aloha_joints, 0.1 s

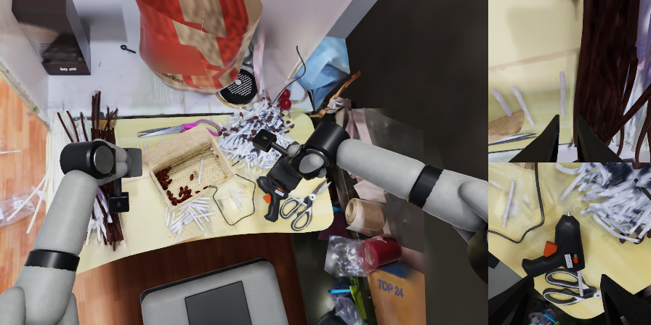R joints -84 30 -97 -76 88 56 -7, 427 -178 129, 0 0 -100, 63 -78 0, 59. L joints -42 28 -37 -71 -102 -64 -36, 546 203 52, 27 8 -96, 11 99 11, 14. Camera 307 123 806, 23 -30 -93, -24 -94 24
[-0.727, 0.485, -0.653, -1.241, -1.782, -1.114, -0.622, 0.16, -1.470, 0.531, -1.700, -1.325, 1.544, 0.975, -0.122, 0.65]

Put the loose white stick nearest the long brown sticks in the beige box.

[-0.703, 0.456, -0.655, -1.205, -1.857, -1.088, -0.564, 0.18, -1.470, 0.531, -1.700, -1.325, 1.544, 0.975, -0.122, 0.67]
